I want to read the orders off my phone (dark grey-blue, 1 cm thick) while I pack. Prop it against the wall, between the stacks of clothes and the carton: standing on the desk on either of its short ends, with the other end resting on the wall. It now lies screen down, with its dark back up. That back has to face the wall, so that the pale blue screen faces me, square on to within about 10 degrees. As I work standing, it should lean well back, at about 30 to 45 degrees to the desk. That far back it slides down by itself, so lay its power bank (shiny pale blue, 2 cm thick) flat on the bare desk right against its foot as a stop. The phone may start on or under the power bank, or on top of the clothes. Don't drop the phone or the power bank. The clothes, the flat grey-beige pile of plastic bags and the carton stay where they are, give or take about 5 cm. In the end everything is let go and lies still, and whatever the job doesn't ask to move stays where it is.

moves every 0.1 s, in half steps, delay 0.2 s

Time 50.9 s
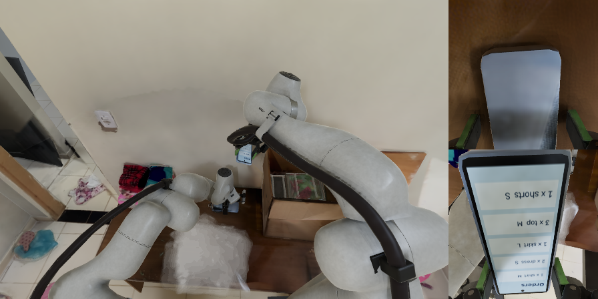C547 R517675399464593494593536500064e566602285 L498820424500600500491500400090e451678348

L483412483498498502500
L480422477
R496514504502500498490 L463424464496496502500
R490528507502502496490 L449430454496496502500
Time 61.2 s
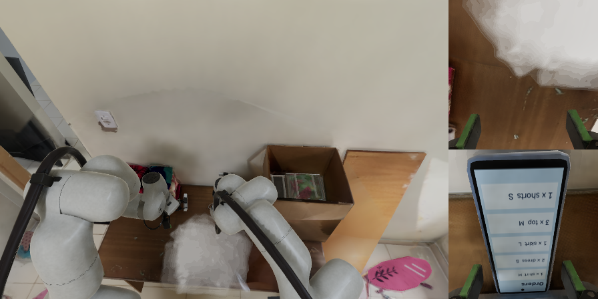C547 R497814439503592538600499493090e516672345 L428774383500600500518500402090e417615320

hold
hold
hold
hold
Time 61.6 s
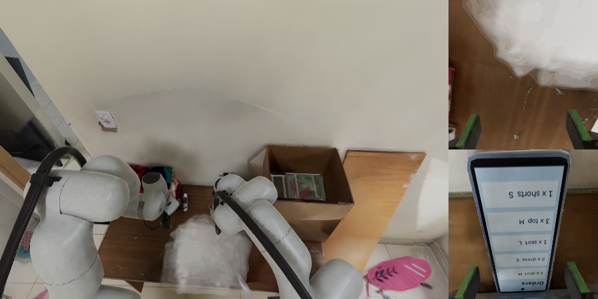C547 R497814439503592538600499493090e516672345 L428774383500600500518500402090e417615320

hold
hold
R500484496
R499468488
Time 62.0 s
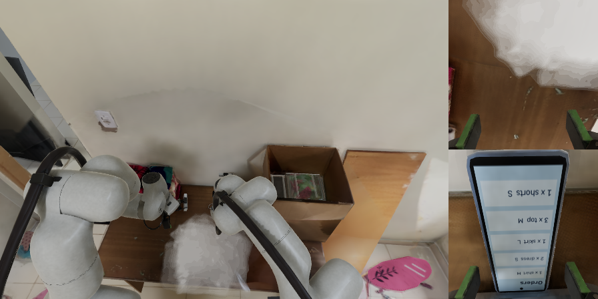C547 R498814439503592539600499494090e516671344 L428774383500600500518500402090e417615320

R499436480
R498410474
R498382472
R500364470
R504368470494504500500
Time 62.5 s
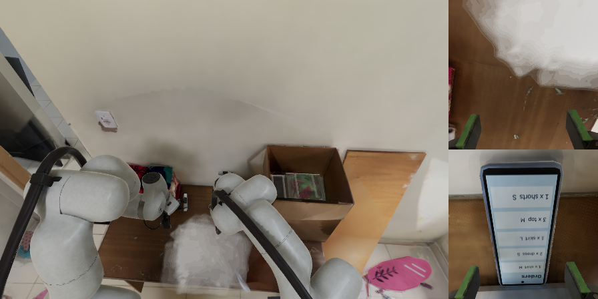C547 R497805438503591541600499494090e515664342 L428774383500600500518500402090e417615320

R506378468494502498500
R508418471492502499500
R508454475492500497500
R509484479494498496500
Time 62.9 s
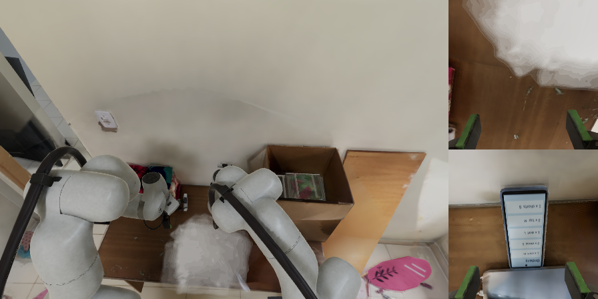C547 R496787437502591541600501492090e516651337 L428774383500600500518500402090e417615320

R507498487494496496500
R505502492496496496500
R502498496496496496500
hold
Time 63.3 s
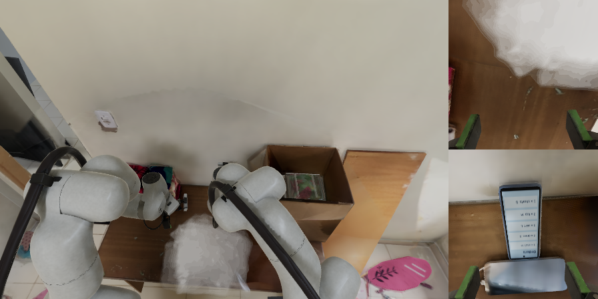C547 R497785435503592540600501491090e517647335 L428774383500600500518500402090e417615320

R500496500
R498494502
R496496502
R496498502
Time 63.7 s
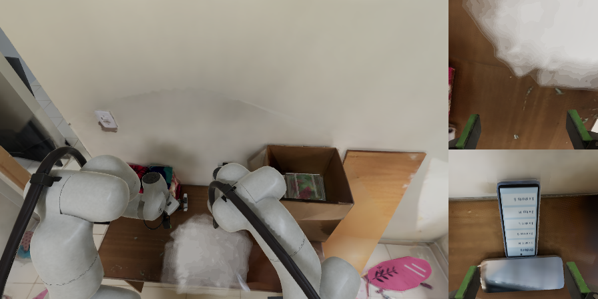C547 R497785434504592539600499493090e517647335 L428774383500600500518500402090e417615320

hold
hold
hold
hold
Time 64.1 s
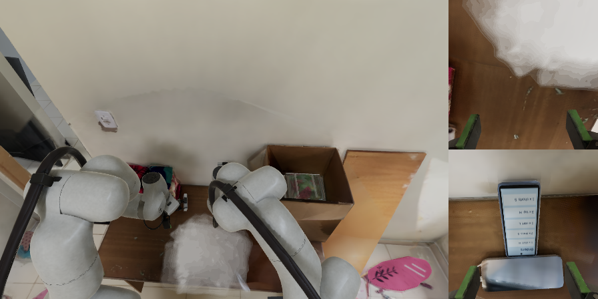C547 R497784434504592538600499493090e517646335 L428774383500600500518500402090e417615320

hold
hold
hold
hold
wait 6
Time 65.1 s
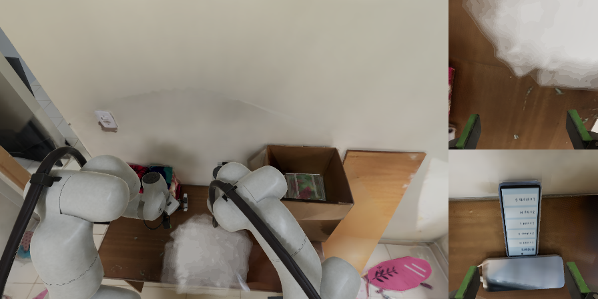C547 R497785434504592538600499492090e518646335 L428774383500600500518500402090e417615320

done
